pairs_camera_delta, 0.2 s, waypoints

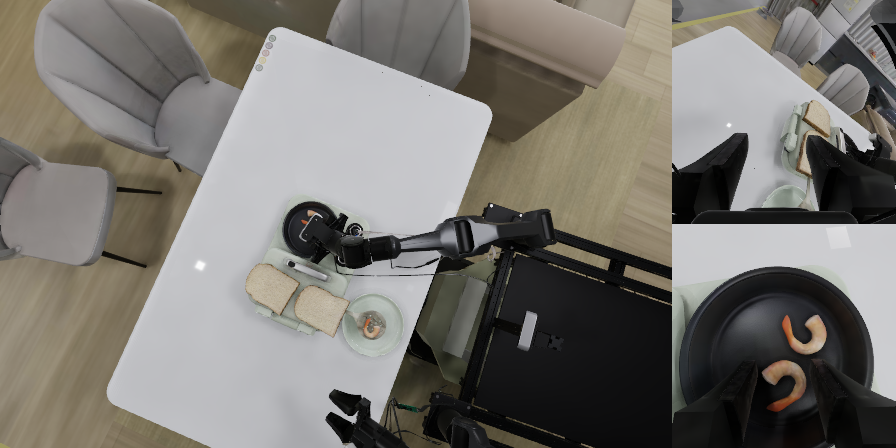R -51 25 1075, -44 -19 88, 55 -83 9, 49. L -5 424 859, -79 -33 51, 12 -91 -40, 56. Camera 1137, 0 -12 -99

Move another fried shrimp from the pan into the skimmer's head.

R: position x=-2 y=+2 z=+6 rotation rx=-0.8 ry=-0.4 rz=-0.1 grip=-1 | L: position x=+0 y=+0 z=+0 rotation rx=+0.0 ry=+0.0 rz=+0.0 grip=+1
